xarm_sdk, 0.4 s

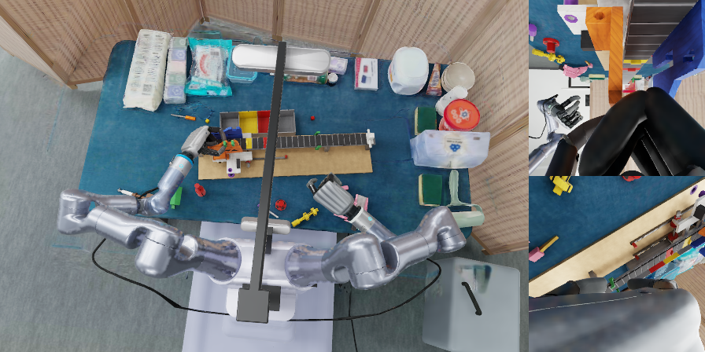R 270 -156 159, 58 31 -75, 13 88 46, 25, tips -11 100 117, -23 128 134, -28 81 85, -45 82 78, -63 85 73. L 369 154 169, 12 -92 -38, 99 13 0, 7, tips -6 95 112, 14 110 142, 16 84 79, 34 89 74, 51 87 66. Camera -70 -10 1304, 29 3 -96, 9 -100 0
right.set_servo_cartesian([269.8, -156.4, 159.0, 148.6, 28.3, 155.6])
right.set_gripper_position(202)
right.move_thumb(-11.2, 99.7, 117.1)
right.move_index(-23.4, 128.0, 133.8)
right.move_middle(-28.1, 81.5, 85.1)
right.move_ring(-45.1, 82.5, 77.7)
right.move_little(-63.1, 85.3, 72.6)
left.set_servo_cartesian([368.6, 154.0, 169.0, 179.6, 67.8, 96.9])
left.set_gripper_position(59)
left.move_thumb(-6.3, 95.3, 112.2)
left.move_index(14.3, 110.0, 142.1)
left.move_middle(16.3, 83.9, 79.2)
left.move_ring(34.1, 89.5, 73.7)
left.move_little(51.4, 87.5, 66.3)

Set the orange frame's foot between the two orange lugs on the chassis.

right.set_servo_cartesian([270.6, -160.8, 158.4, 147.9, 27.3, 154.3])
right.set_gripper_position(257)
right.move_thumb(-11.1, 99.9, 116.8)
right.move_index(-23.4, 127.7, 133.8)
left.set_servo_cartesian([370.8, 153.2, 166.2, 179.5, 68.0, 96.7])
left.set_gripper_position(0)
left.move_thumb(-6.3, 95.3, 112.3)
left.move_index(14.3, 110.1, 142.2)
